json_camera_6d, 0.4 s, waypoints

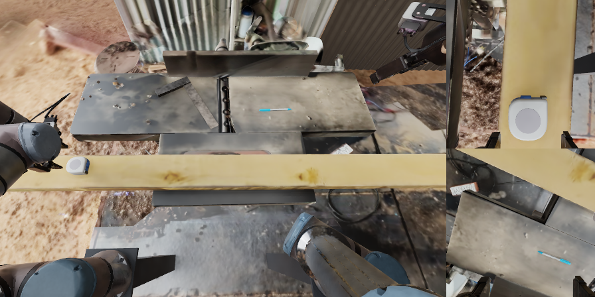R 406 -187 522, -10 8 99, -92 38 -12, 87. L -515 27 667, -2 43 90, 7 90 -43, 66. Camera 752, 1 -44 -90
{"right": {"position": [0.406, -0.187, 0.522], "rotation": [0.386, 0.922, -0.037, -0.917, 0.379, -0.122], "gripper": 0.087}, "left": {"position": [-0.515, 0.027, 0.667], "rotation": [0.998, -0.053, 0.043, 0.066, 0.900, -0.432], "gripper": 0.066}}

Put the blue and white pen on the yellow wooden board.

{"right": {"position": [0.337, -0.226, 0.713], "rotation": [0.865, 0.498, -0.065, -0.492, 0.815, -0.305], "gripper": 0.087}, "left": {"position": [-0.515, 0.027, 0.667], "rotation": [0.998, -0.053, 0.042, 0.066, 0.900, -0.431], "gripper": 0.066}}
